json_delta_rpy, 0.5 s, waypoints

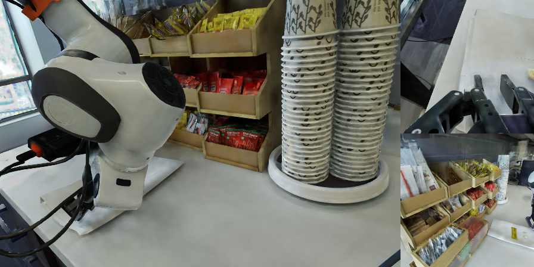R 347 -27 21, -21 66 -72, 96 28 -2, 29. Camera 206 -510 333, 66 65 -38, 66 -74 -12

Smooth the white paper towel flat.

{"arm": {"position": {"x": 3.0, "y": -16.0, "z": 93.8}, "rotation": {"roll": -0.2, "pitch": 0.0, "yaw": -0.9}, "grip": 1.00}}
